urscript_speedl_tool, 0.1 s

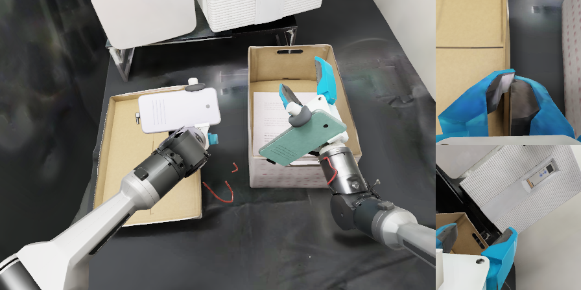R 155 444 465, -16 -15 98, 61 -79 -2, 86. L -92 604 426, -1 73 68, 99 -7 9, 2. Camera 699, -6 83 55, 100 7 0

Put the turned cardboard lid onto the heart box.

speedl(in_tool([0.072, 0.021, -0.050, -0.03, 0.11, -0.92]), a=5) # right
rq_move(74) # right
speedl(in_tool([0.172, 0.037, -0.089, -0.25, 0.30, -0.48]), a=5) # left
rq_move(255) # left
